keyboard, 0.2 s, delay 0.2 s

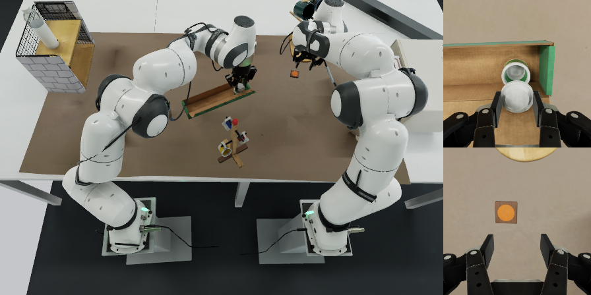R 379 994 847, -4 100 3, 98 4 -18, 60. L 84 997 739, 3 100 -3, 92 -1 39, 40. Camera 1079, 0 92 40, 100 0 0

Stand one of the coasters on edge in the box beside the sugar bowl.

R> f2 L> f1 x40
